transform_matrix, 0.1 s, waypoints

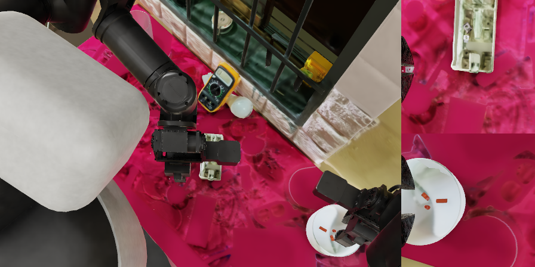R 408 -348 108, 0 -1 -100, 97 26 0, 28. L 233 14 61, 0 0 -100, -72 -69 0, 6. Camera 119 -177 939, 24 25 -94, 73 -69 0
right matrix: -0.257 0.966 0.005 0.408 0.966 0.257 -0.008 -0.348 -0.009 0.002 -1.000 0.108; gripper: 0.028
left matrix: 0.693 -0.721 -0.005 0.233 -0.721 -0.693 -0.002 0.014 -0.002 0.005 -1.000 0.061; gripper: 0.006

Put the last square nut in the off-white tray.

right matrix: -0.262 0.965 0.002 0.407 0.965 0.262 -0.004 -0.349 -0.004 0.001 -1.000 0.108
left matrix: 0.691 -0.723 -0.004 0.259 -0.723 -0.691 0.003 0.016 -0.005 0.001 -1.000 0.058; gripper: 0.000
